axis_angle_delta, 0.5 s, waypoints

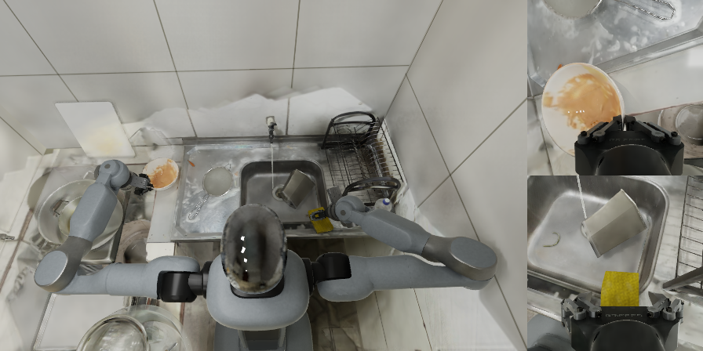R 335 -272 184, 38 13 -92, 30 -95 -1, 92. L 473 476 204, 35 -11 -93, -90 25 -37, 7. Camera -193 -18 1344, 53 -1 -85, -3 -100 -1

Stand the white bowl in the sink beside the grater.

right rotation: 0.07 0.98 0.16 0.1; gripper: 9.3
left position: -0.1 -0.4 9.1; rotation: 0.51 -0.86 0.08 0.8; gripper: 0.0
